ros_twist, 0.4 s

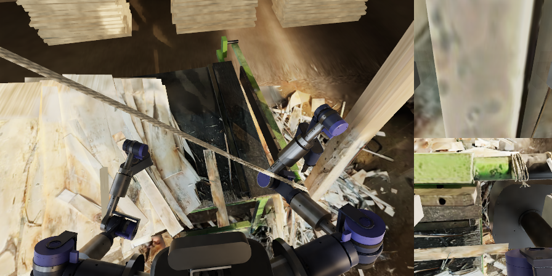R 405 -435 1174, -8 0 -100, -100 -6 8, 90. L 556 337 885, 0 1 -100, 51 -86 -1, 89. Camera -105 6 2148, 57 -4 -82, -9 -100 -2

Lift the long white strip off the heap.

right_twist: {linear: {x: 0.000, y: 0.000, z: 0.000}, angular: {x: 0.00, y: 0.00, z: 0.00}}
right_gripper: {position: 0.090}
left_twist: {linear: {x: 0.001, y: -0.003, z: -0.018}, angular: {x: -0.01, y: -0.01, z: -0.02}}
left_gripper: {position: 0.048}
